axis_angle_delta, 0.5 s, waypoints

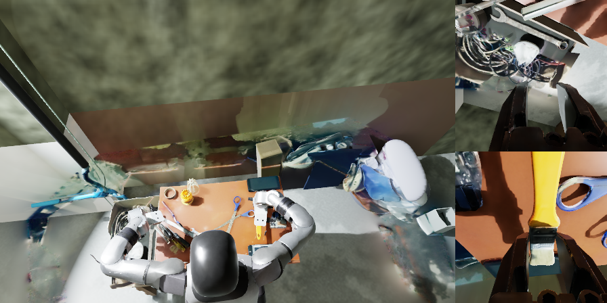R 301 -182 43, 26 -4 -96, 18 98 1, 23. L 225 304 68, -2 16 -99, -93 -36 -4, 26. Camera -158 -28 1165, 56 -3 -83, -10 -100 -2

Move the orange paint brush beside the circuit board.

right position: 0.3 -2.1 -3.2; rotation: -0.51 -0.42 -0.75 1.0; gripper: 3.9
left position: 2.1 -8.8 1.1; rotation: 0.02 -0.02 -1.00 45.9; gripper: 2.6
